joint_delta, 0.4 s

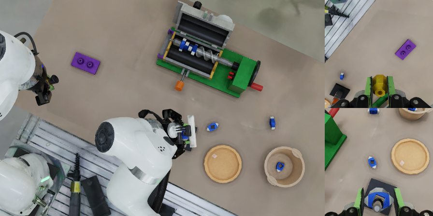R joints 31 8 33 -106 -34 90 132, 355 -25 190, 31 -52 -80, -86 -52 0, 43. L joints 0 -44 -6 -129 -5 85 -139, 303 356 344, 0 0 -100, 72 70 0, 23. Camera 275 16 1325, 10 5 -99, 44 -90 0

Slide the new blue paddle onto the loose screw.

R503499497499500501508516 L500500500500500500500477
